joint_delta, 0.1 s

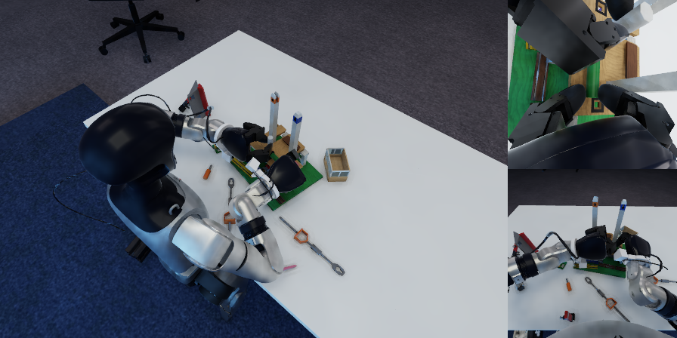R joints -25 -28 49 -37 -39 79 -12, 327 -75 97, 56 43 -71, 82 -13 56, 13, tips -12 74 127, -12 95 125, -49 43 59. L joints -54 47 -69 -6 96 11 37, 336 -16 144, 89 -39 -23, -40 -92 1, 12, tips 5 72 124, 7 91 130, 46 40 57. Camera -106 -358 794, 43 39 -81, 67 -74 0

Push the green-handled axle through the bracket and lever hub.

R500500500500500500500507i500500500 L500500500500500500500509t500500500i500500500
